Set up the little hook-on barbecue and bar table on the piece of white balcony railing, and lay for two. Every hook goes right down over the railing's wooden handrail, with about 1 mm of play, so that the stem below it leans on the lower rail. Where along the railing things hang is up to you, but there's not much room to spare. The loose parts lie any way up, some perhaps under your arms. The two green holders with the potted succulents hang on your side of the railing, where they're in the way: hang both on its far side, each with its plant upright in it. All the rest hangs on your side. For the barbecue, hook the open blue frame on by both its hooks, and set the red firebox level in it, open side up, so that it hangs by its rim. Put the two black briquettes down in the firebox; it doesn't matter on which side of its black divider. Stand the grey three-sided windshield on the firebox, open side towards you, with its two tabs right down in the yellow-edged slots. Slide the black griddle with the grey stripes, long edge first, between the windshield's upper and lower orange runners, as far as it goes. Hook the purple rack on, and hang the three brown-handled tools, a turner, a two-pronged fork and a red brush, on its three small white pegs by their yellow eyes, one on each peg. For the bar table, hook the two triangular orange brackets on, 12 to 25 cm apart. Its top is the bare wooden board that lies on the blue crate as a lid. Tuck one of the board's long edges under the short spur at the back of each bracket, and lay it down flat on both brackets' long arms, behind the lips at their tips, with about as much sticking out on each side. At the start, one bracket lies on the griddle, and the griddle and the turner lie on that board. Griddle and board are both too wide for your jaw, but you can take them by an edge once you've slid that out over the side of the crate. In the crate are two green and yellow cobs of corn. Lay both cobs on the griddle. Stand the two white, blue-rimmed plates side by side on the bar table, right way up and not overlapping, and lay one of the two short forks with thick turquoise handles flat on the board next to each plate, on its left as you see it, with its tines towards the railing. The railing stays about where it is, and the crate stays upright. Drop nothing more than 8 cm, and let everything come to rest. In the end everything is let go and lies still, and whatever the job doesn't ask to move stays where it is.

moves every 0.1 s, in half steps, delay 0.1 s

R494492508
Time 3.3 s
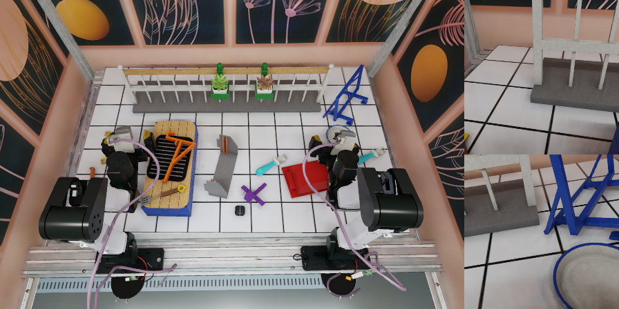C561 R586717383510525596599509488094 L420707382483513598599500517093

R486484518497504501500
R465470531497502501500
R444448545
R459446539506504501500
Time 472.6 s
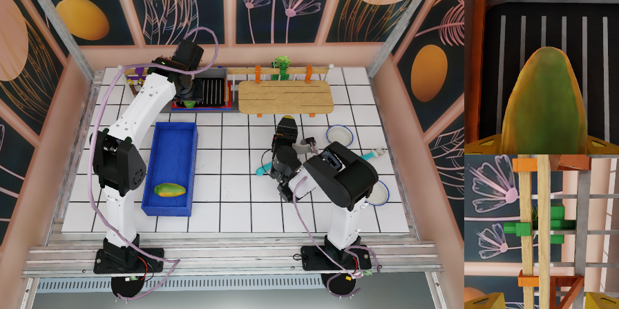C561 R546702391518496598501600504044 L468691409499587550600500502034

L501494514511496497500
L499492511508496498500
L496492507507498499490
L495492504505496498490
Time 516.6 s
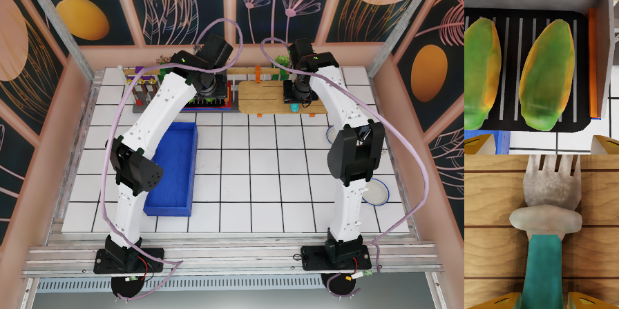C561 R554700407499595532600500502025 L485678402499584555600499503048

R499500502500500500515
R499500502500500500512
hold
hold
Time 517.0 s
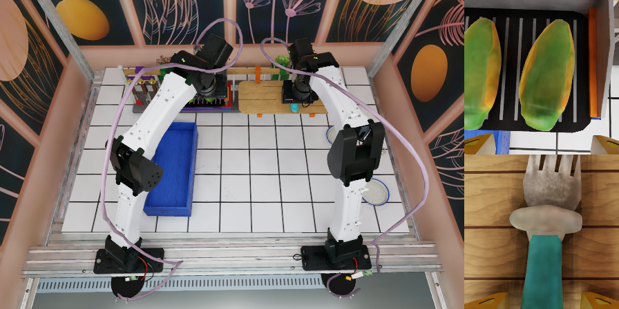C561 R554700407499595533600500502039 L485678402499584555600499503048

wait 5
R501490494
R502480488498500499500
R502466483
R503454477496500498500
R503450474495500497500
R502454467490500497500
R507458465491502495500
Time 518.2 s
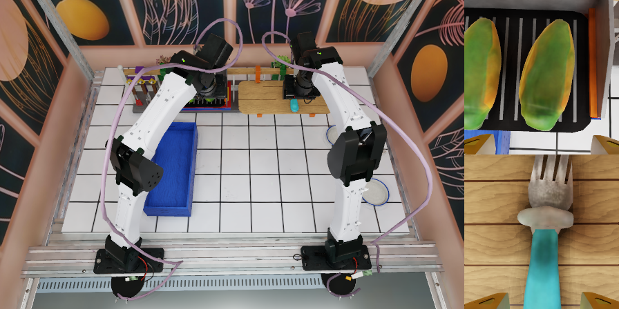C561 R554693407499594535600501502039 L485678402499584555600499503048

R511466467492504494500
R528480465491512491500
R545484463493520487500
R565484464500530487500
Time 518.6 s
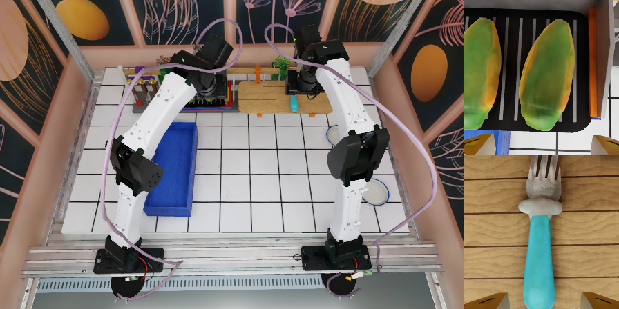C561 R555687405500594535600500499039 L485678402499584555600499503048

R576476464508536489500
R589480457515544490509
R592480463524548490509
R587494460524548490505
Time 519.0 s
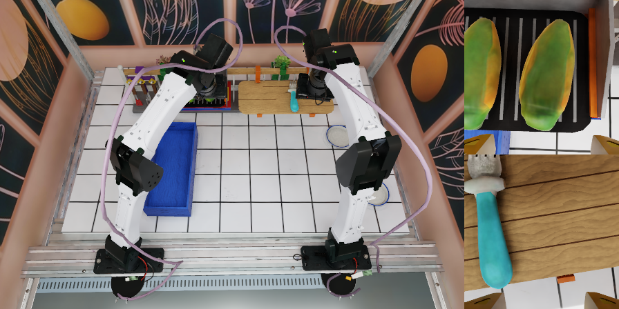C561 R565684398510593535599496484045 L485678402499584555600499503048

R583500460524548490500
R563502475518538492500
R563508472518538492500
R565514467518540492500
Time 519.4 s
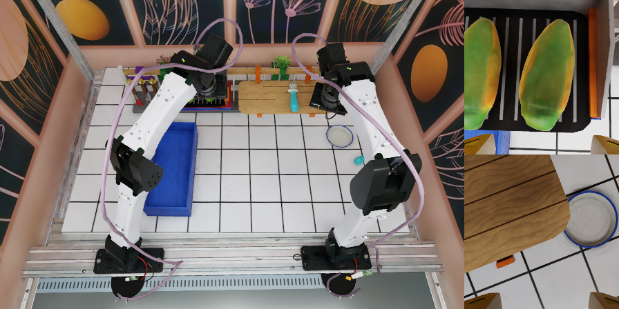C561 R575685390520589540593495464048 L485678402499584555600499503048

R556518467514534491500
R563518468516538491500
R563524470521540491500
R555524473515534490500
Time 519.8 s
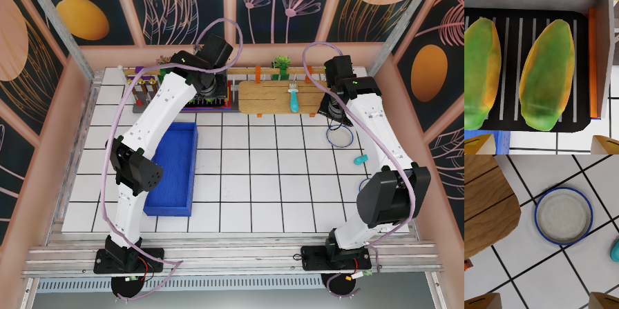C561 R583688384529587541586495449048 L485678402499584555600499503048

R558530477516536491500
R560536485522540489500
R553536485516534491500
R554542488516534491500
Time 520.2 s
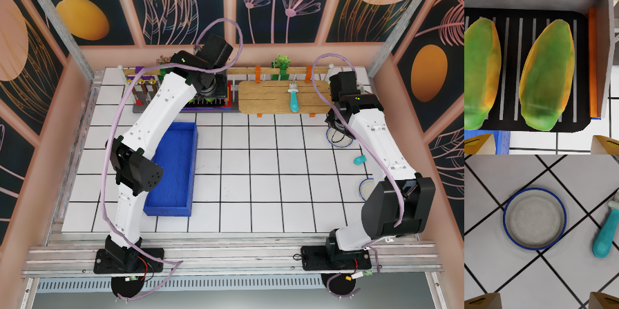C561 R589693379536584540578497437048 L485678402499584555600499503048

R555544495519536490500
R552548492516534491500
R552554492513534489500
R552558496513532489500
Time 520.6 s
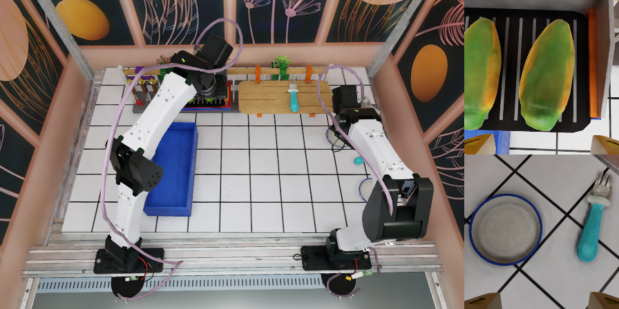C561 R597703376545581537565498424048 L485678402499584555600499503048

R554570493508534489500
R541556495506526489500
R538556493503524490500
R537554490503522490500
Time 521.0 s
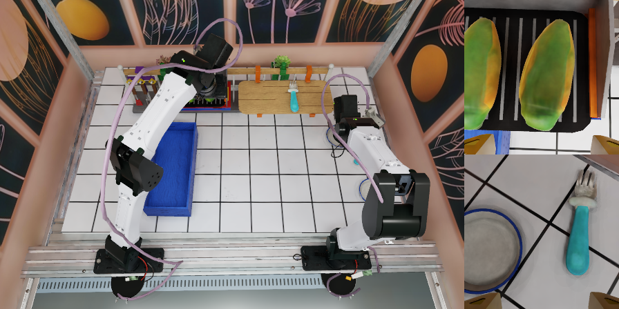C561 R602710375551579535556501417048 L485678402499584555600499503048

R541558483500522491500
R537556481498522490500
R528544486498518490500
R524538485498514492500
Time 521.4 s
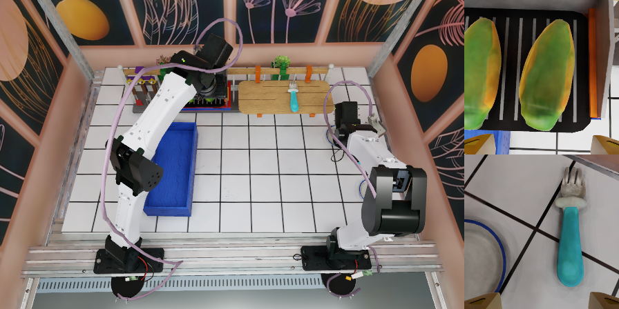C561 R606717374555577532548503412048 L485678402499584555600499503048

R521536482497512494500
R519538478494510494500
R517538477491510495500
R517538477491508495500
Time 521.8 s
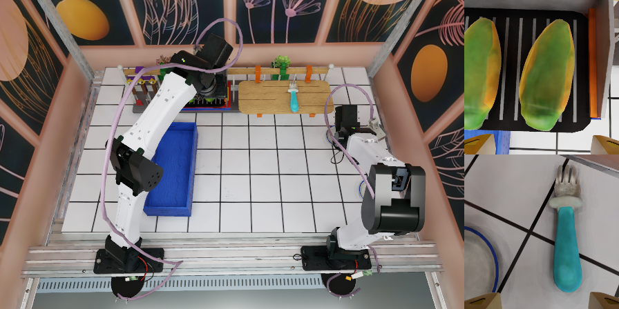C561 R607719373556577532545504411048 L485678402499584555600499503048

R517538477491508495500
R515536476490508497500
R513530480491506495500
R511528483491506495500
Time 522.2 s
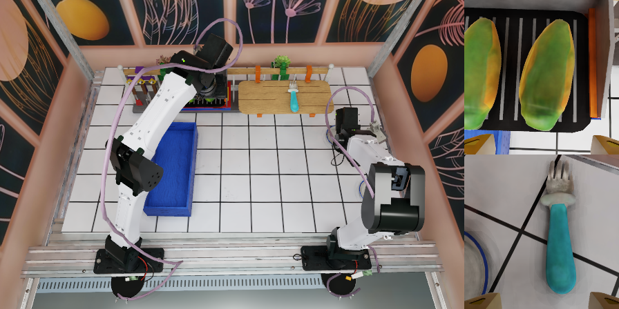C561 R608721372556577531543505410048 L485678402499584555600499503048

R509528482491504495500
R509526482489504494500
R509526482489504494500
R509524482488504496500
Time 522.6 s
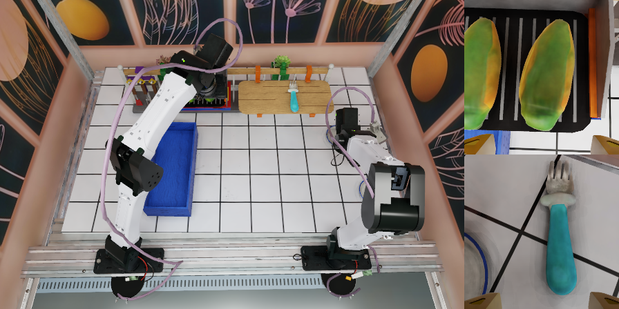C561 R608722372556577531543505410048 L485678402499584555600499503048

R509522484491504495500
R507512488495504497500
R506504494
R504498497
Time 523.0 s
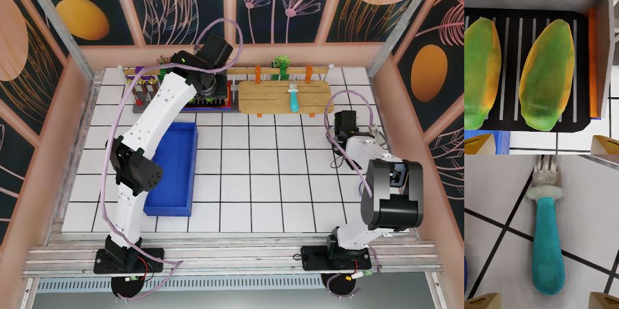C561 R609725370558577527541501409048 L485678402499584555600499503048

hold
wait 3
R502508513502494501500
R507518524504488505500
R522532530505486503500
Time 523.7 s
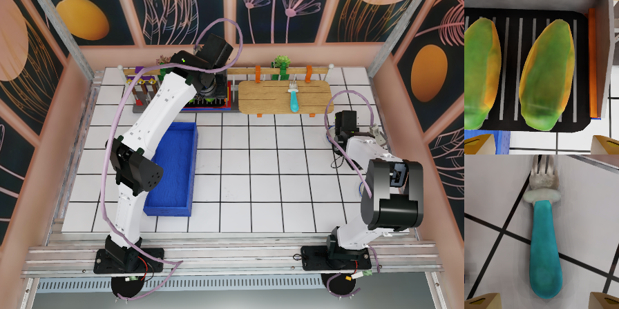C561 R609725370558577526540501409048 L485678402499584555600499503048

R526540532503484504500
R520534531503482504500
R513528532505484503500
R508522527505486503500
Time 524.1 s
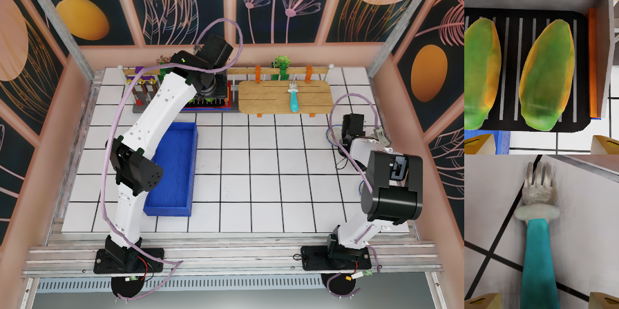C561 R616730372558577527541501409048 L485678402499584555600499503048

R507522522504490502500
R506522519502490501500
R500516516502490501500
R500516513501492503500
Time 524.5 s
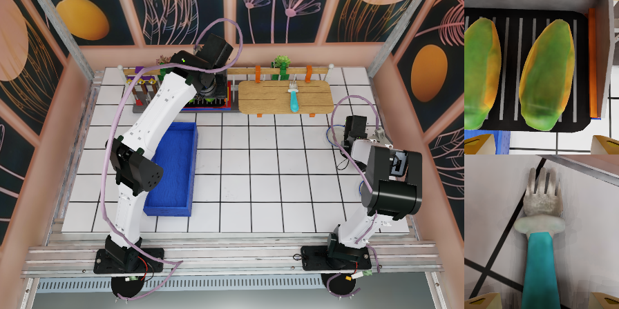C561 R618734374559576528542501409048 L485678402499584555600499503048

R502516510499492502500
R502518508498494504500
R502520508498494504500
R498514508498492504500
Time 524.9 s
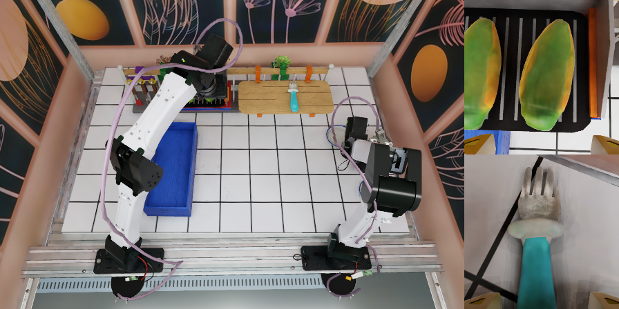C561 R620736374559576527541500409048 L485678402499584555600499503048

R494508511501492503500
R493504512501492503500
R493504510501492503500
R493504510501492503500
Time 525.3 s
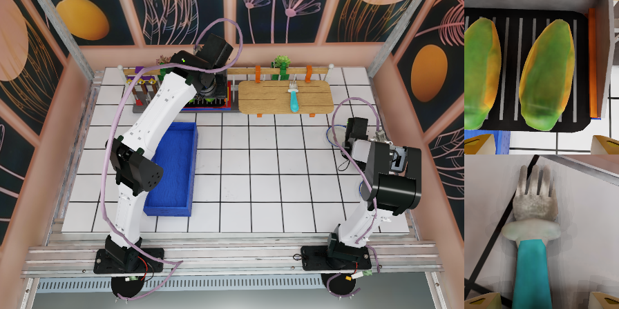C561 R620737373559576526541499409048 L485678402499584555600499503048

R493504510501492503500
R493504510501492503500
R493506505501494503500
R494506503
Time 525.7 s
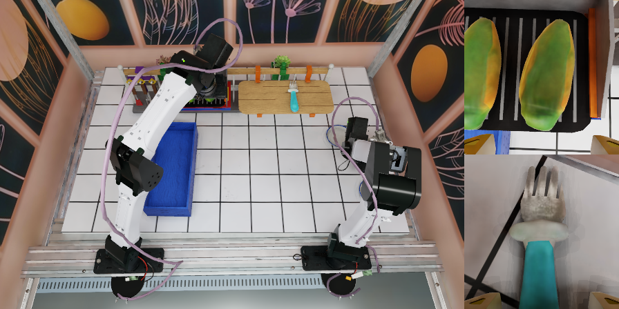C561 R620736374559576528543500410048 L485678402499584555600499503048

R496504500
hold
hold
hold
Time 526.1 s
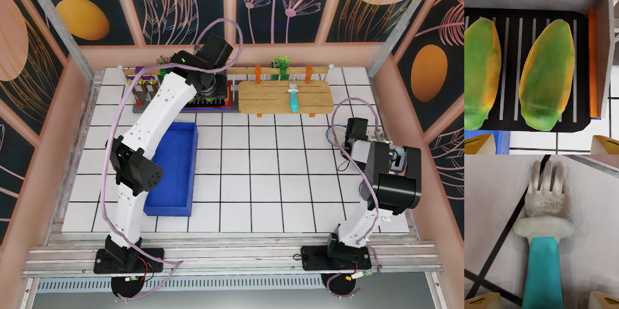C561 R619737375558577529544500410048 L485678402499584555600499503048

R500500500500500500462
R501500498500500500462
R500500500500500500481
R500500500499500502485
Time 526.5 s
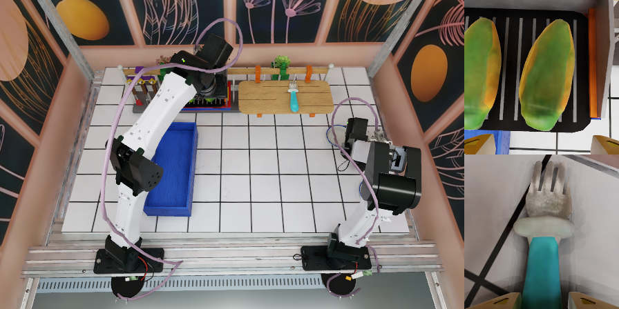C561 R619737375558576529544500410026 L485678402499584555600499503048

R498500499499500502485
R500500500499500502485
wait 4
R499482497 L483496498499498497500
R497464496497500501490 L468490496
R498442499 L453486491498500495500
R500418504497500501490 L438470489499502493500
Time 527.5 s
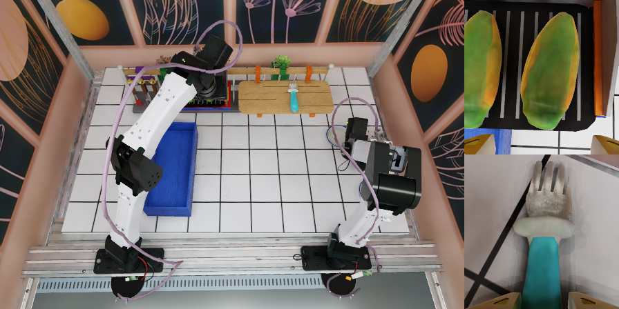C561 R619737374557578528545499411026 L483680401498585552600500503048

R501394512499500497490 L425448487505502491500
R501380514499500497490 L423438486508502493500
R502396508 L439448483507504495500
R502400501 L456460490508504498500
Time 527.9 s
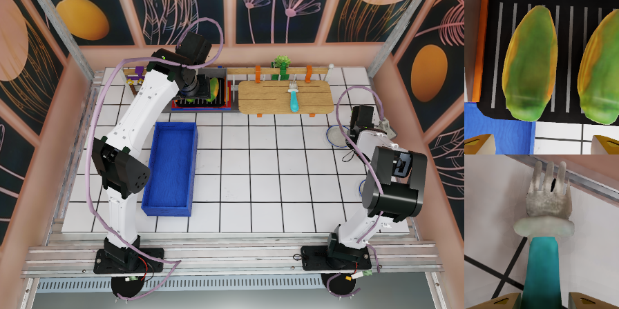C561 R619725377556579527545499411026 L471678400498587550600499506048

R499402497497500496490 L469470495507502499500
R497390501 L471472498507502499500
R496376503502498496490 L478472499507502499500
R492372498 L483474498508502498500
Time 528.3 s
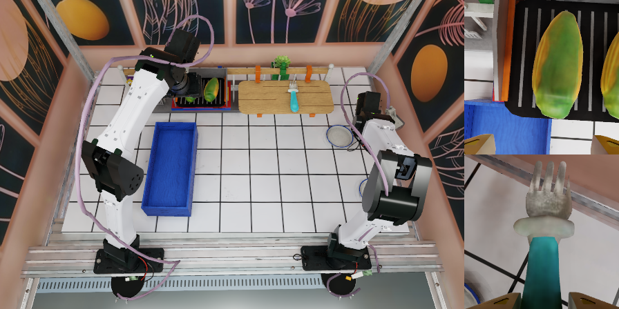C561 R619714378555580525545497411026 L466676400497586550600500506048

R490376493502496496490 L491474495508502498500
R489408487 L495474493508502498500
R487408482 L494472494509502496500
R487402477502496496490 L494472494509502496500
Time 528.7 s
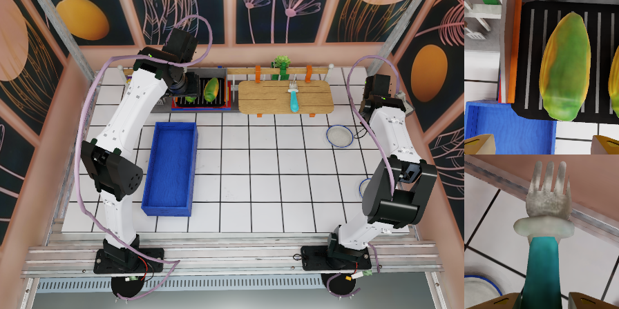C561 R619700379555580526546497411026 L465676400497586550600500506048

R488382480505496496490 L496472495508502498500
R489400483507496495490 L497480501506500497500
R481400485507494495490 L499494502
R472402489506490494490 L500504504
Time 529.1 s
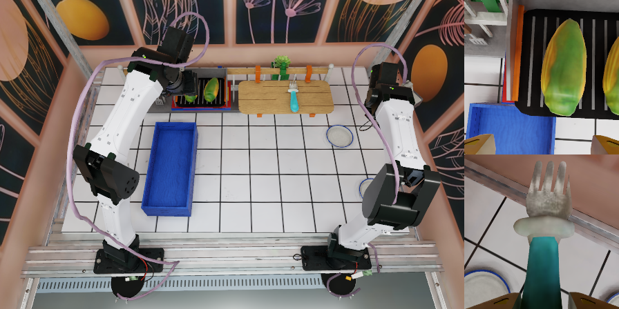C561 R618689378554580527547498412026 L465672399499584554600498505048

R473408495507490495490 L501504503
R462424516507484495490 L502506501
R452450531502478496490 L500506500
R452462535499478497490 L500506500
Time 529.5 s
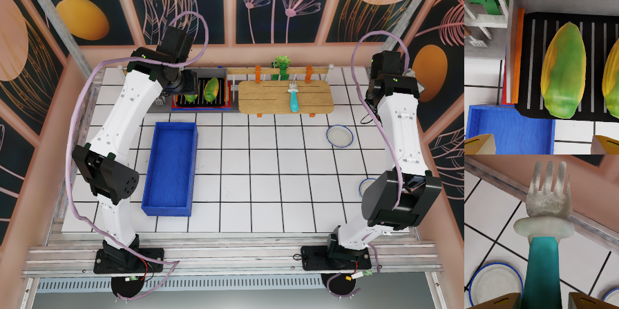C561 R613678380553578532552500415026 L465672399499584554600498505048

R444474545499476497490 L500506500
R439482547499476497490
R429480553502472496490
R447478540505480496490
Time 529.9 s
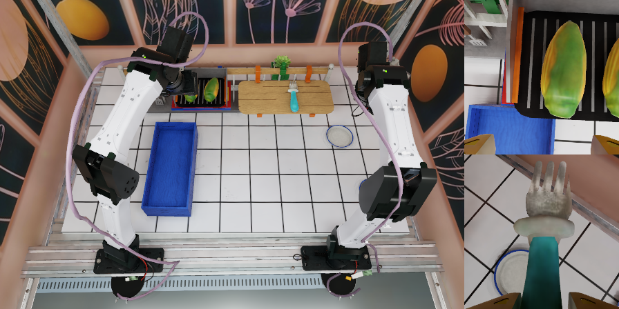C561 R606676386549579537561500421026 L465672399499584554600498505048

R446478537505480496490
R441478539505478496490
R426476549506474497490
R442480537505480498490
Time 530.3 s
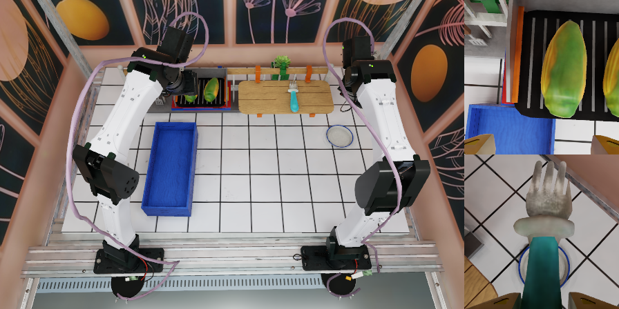C561 R595676393543579543572499430026 L465672399499584554600498505048

R442482532505480498490
R437480532505478498490
R419478541506474497490
R437480532506480497490
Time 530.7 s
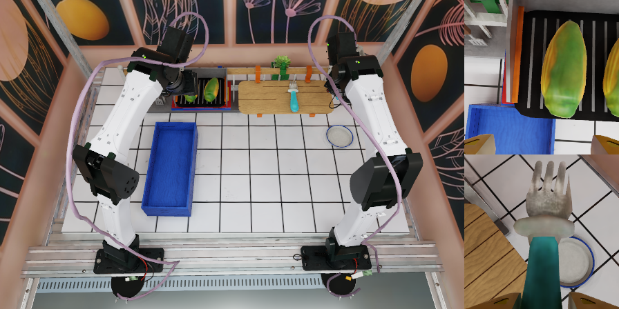C561 R585675398537579548579500439026 L465672399499584554600498505048

R437482528505480498490
R434482526505480498490
R417480533506476497490
R433482523505480498490
